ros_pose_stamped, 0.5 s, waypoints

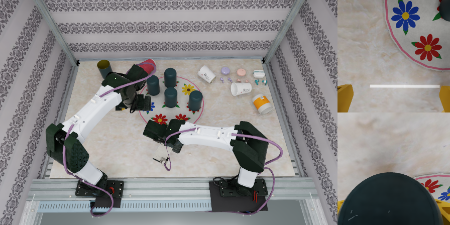R 185 11 91, 33 6 -94, 40 90 19, 67. L 301 151 196, 28 0 -96, -1 -100 0, 87. Camera -162 -1 955, 50 1 -87, 0 -100 -1
right_pose: {position: {x: 0.1854, y: 0.0105, z: 0.0906}, orientation: {x: 0.218, y: 0.961, z: 0.065, w: 0.157}}
right_gripper: {position: 0.0668}
left_pose: {position: {x: 0.3006, y: 0.1514, z: 0.1962}, orientation: {x: 0.990, y: -0.003, z: 0.140, w: 0.001}}
left_gripper: {position: 0.0866}

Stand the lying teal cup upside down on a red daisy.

right_pose: {position: {x: 0.2331, y: 0.0391, z: 0.1072}, orientation: {x: 0.472, y: 0.847, z: 0.244, w: 0.012}}
right_gripper: {position: 0.0598}
left_pose: {position: {x: 0.4028, y: 0.2270, z: 0.1741}, orientation: {x: 0.963, y: 0.001, z: 0.262, w: 0.067}}
left_gripper: {position: 0.0862}
